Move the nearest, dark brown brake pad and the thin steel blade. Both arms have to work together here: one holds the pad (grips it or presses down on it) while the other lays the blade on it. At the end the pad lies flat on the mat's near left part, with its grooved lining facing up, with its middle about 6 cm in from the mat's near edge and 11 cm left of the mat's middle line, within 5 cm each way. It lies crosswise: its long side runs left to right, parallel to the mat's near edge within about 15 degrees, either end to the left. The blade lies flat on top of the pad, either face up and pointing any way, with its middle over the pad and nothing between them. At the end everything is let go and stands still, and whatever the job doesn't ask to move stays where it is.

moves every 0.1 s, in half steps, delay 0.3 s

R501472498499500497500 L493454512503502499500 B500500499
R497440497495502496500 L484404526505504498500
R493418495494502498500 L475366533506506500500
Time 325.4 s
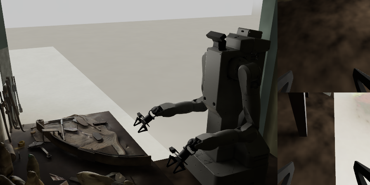C520 R492770775424561480463483591089e636739821 L546773639429562466468515593089e685739700 E500536

R492414493494502498500 L469358531506508502500
R492416488493500497500 L468370533503508508500
R493444491 L484424520503504499500
R494468498 L491464512e537440313
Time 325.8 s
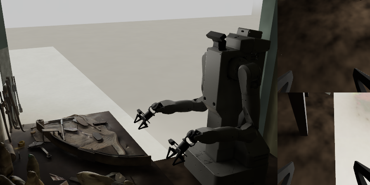C520 R493762776426564480463486592089e636738821 L545757644431566470470512595089e683739699 E500536

R497456497499500497500e486496497 L490444520505502491500e531422238
R496440494497502497500 L479404533505506491500e503406198
R492422493 L470364546506506489500e468382189
R490440492496500500500e420466645 L477374543504506489500e463380219
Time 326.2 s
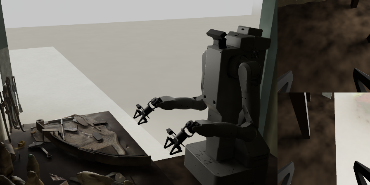C520 R493753775427565479463489592089e634735821 L542745650428565474473508596089e681735693 E500536

R494442493e393450686 L473370571508508486500e433380246
R494430500500500494500e369434711 L469372587507508481500e408382275
R491418512502502494500e366422695 L468382597507508481500e393394320
R493406506500502494500e367418672 L463384597504506482500e384410366
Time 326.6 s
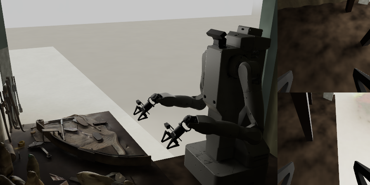C520 R493743772427564476463493593089e630734824 L537735654427564477475505597089e680729671 E500536

R497406501501500492500e386404643 L461394597501506485500e390420424
R500424504503500493500e404410618 L468418580500504489500e410446466
R498426506503500493500e422402592 L463432582500504494500e424456508
R494426504e438404567 L455442575
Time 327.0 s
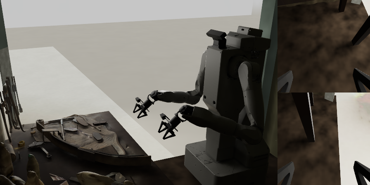C520 R492736771428565475464495593089e618727843 L532722666430569482477503597089e669719654 E500536

R489428500501502498500e457406541 L456460571504502501500
R487440500 L472476558
R493446491496500499500 L469472554
R497452486e475432516 L463474559500500500500
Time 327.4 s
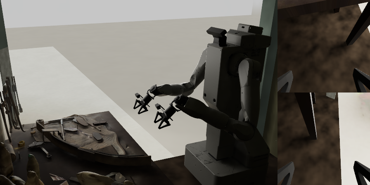C520 R492726772431568476464496593089e608715855 L525714680432571484480503598089e658713656 E500536

R496446483495500496500e463436518 L457476569
R492452493 L468474567
R475440503499506502500 L467472558504502501500
R490450486e468444505 L463478563
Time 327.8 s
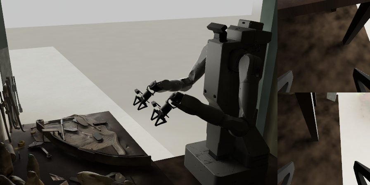C520 R493720768433570473463500593089e604706857 L520713687433572484480503598089e654710664 E500536

R497454475495500496500e460450509 L459480564503500499500
R495456479495498496500 L467478558
R477450500497504501500 L471476555
R489468483495502496500e468460505 L476482542
